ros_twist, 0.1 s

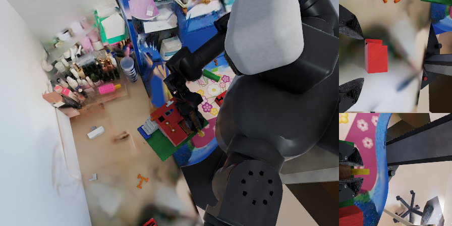R 133 7 62, -66 24 -71, 34 94 1, 21. L 98 498 82, -21 -46 -86, -91 42 0, 77. Camera 111 304 1000, 17 -30 -94, -86 -51 0

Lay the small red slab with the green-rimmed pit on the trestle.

right_twist: {linear: {x: 0.000, y: 0.000, z: 0.000}, angular: {x: 0.00, y: 0.00, z: 0.00}}
right_gripper: {position: 0.022}
left_twist: {linear: {x: -0.007, y: -0.042, z: -0.084}, angular: {x: 0.02, y: -0.01, z: 0.00}}
left_gripper: {position: 0.078}
